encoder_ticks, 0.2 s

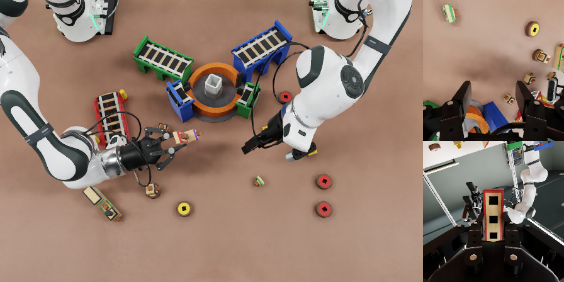R joints -10 58 34 -89 72 101 59, 560 -80 216, -29 95 13, -90 -32 28, 31. L joints -8 23 -25 -112 -27 152 -37, 578 129 201, 12 -50 -86, 46 -74 49, 57. Camera 859 22 1059, -33 -1 -94, 0 100 -1
1933,2707,2432,1040,2862,3196,2716,31,1954,2308,1766,770,1746,3772,1624,57

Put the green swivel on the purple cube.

1933,2707,2432,1040,2862,3196,2716,0,1913,2403,1813,891,1949,3700,1785,57
